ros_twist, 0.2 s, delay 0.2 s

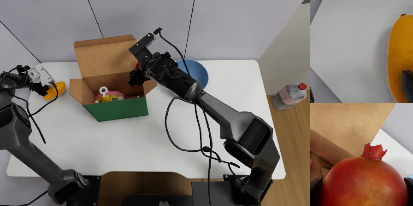R 396 54 286, 57 28 -77, 59 -79 15, 76. L 472 565 99, 55 7 -83, -63 -62 -47, 87. Camera 1 -3 862, 41 3 -91, 0 -100 -4

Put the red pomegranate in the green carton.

right_twist: {linear: {x: 0.009, y: 0.066, z: -0.019}, angular: {x: -0.02, y: -0.03, z: 0.11}}
right_gripper: {position: 0.070}
left_twist: {linear: {x: 0.000, y: 0.000, z: 0.000}, angular: {x: 0.00, y: 0.00, z: 0.00}}
left_gripper: {position: 0.088}
